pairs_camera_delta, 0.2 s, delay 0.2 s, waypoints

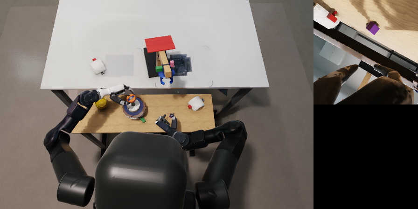R 63 58 1156, 16 -78 61, -88 17 45, 26, tips -1 90 168, 6 138 173, -6 102 117, -26 105 118, -44 107 116. L -132 -31 1071, 79 49 36, 37 -86 35, 46, tips -6 74 182, -5 140 187, 9 98 122, 27 101 123, 45 104 119. Camera 1085, 0 -37 -93

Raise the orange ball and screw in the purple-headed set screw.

R: position x=-9 y=+11 z=+6 rotation rx=+0.3 ry=-1.4 rz=+9.7 grip=+6 thumb thumb_x=+0 thumb_y=+1 thumb_z=+0 index index_x=+0 index_y=-1 index_z=+0 ring ring_x=+0 ring_y=+0 ring_z=+0 little little_x=+0 little_y=+0 little_z=+0 | L: position x=+0 y=+0 z=+0 rotation rx=+0.1 ry=+0.2 rz=+0.0 grip=-16 thumb thumb_x=+0 thumb_y=+0 thumb_z=+0 index index_x=+0 index_y=+0 index_z=+0
